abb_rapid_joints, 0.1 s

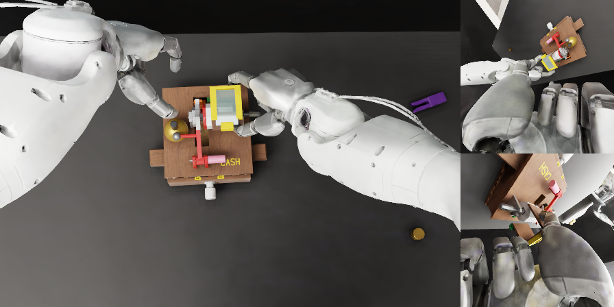R joints 100 -24 -46 71 -48 -21 1, 550 -55 124, 4 50 -87, -100 6 -1, 60, tips -56 -58 198, -53 -129 198, -23 -75 100, -5 -78 94, 15 -85 83. L joints 138 -14 -60 76 -29 23 2, 525 57 321, -32 -20 -93, 95 -9 -30, 68, tips -51 60 199, -50 140 199, -17 77 102, 2 78 96, 21 80 84. Camera 260 -6 1026, 23 -3 -97, -11 -99 0
T_ROB_R: MoveAbsJ [100.1,-23.7,-45.8,71.2,-47.6,-21.5,1.2], vmax, fine, tool0;
T_ROB_R: g_MoveTo 59.9;
T_ROB_R: Set_thumb [-56.4,-57.8,198.5];
T_ROB_R: Set_index [-53.4,-129.4,197.8];
T_ROB_R: Set_middle [-23.3,-75.0,99.7];
T_ROB_R: Set_ring [-4.6,-78.2,94.3];
T_ROB_R: Set_little [15.0,-85.1,83.4];
T_ROB_L: MoveAbsJ [137.9,-13.6,-60.4,75.9,-28.6,23.5,2.2], vmax, fine, tool0;
T_ROB_L: g_MoveTo 68.4;
T_ROB_L: Set_thumb [-51.4,60.0,199.4];
T_ROB_L: Set_index [-50.2,139.8,198.7];
T_ROB_L: Set_middle [-17.0,76.6,102.1];
T_ROB_L: Set_ring [1.9,78.5,95.6];
T_ROB_L: Set_little [21.5,80.2,84.4];

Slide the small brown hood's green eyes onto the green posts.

T_ROB_R: MoveAbsJ [99.5,-23.4,-45.7,70.5,-47.6,-21.6,1.6], vmax, fine, tool0;
T_ROB_R: g_MoveTo 16.3;
T_ROB_L: g_MoveTo 70.6;
T_ROB_L: Set_thumb [-51.3,60.2,199.4];
T_ROB_L: Set_index [-50.0,139.5,198.7];
T_ROB_L: Set_middle [-16.9,76.5,102.2];
T_ROB_L: Set_little [21.4,80.2,84.3];
